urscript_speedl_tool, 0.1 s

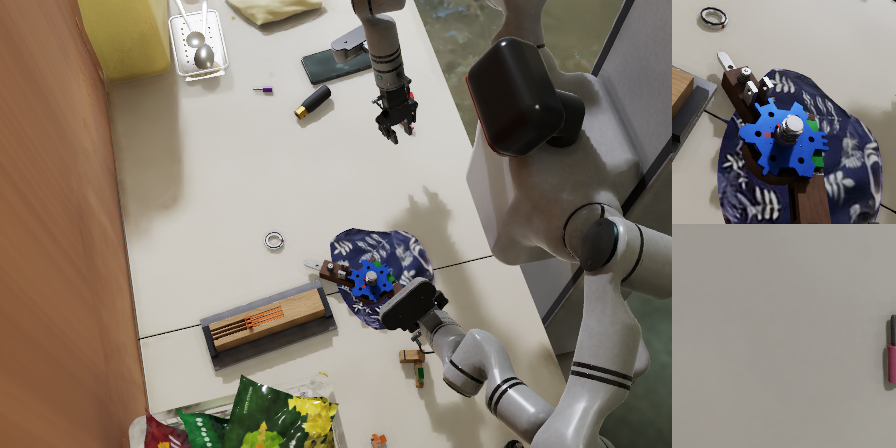R 130 1290 861, 20 96 -21, 81 -4 59, 31. L 148 1304 501, -13 79 60, 76 -31 57, 37. Camera 1385, 0 89 45, 100 0 0

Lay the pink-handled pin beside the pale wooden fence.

speedl(in_tool([0.071, 0.098, -0.021, -0.03, -0.12, -0.21]), a=5) # right
rq_move(132) # right
speedl(in_tool([0.000, 0.000, 0.000, 0.00, 0.00, 0.00]), a=5) # left
rq_move(101) # left
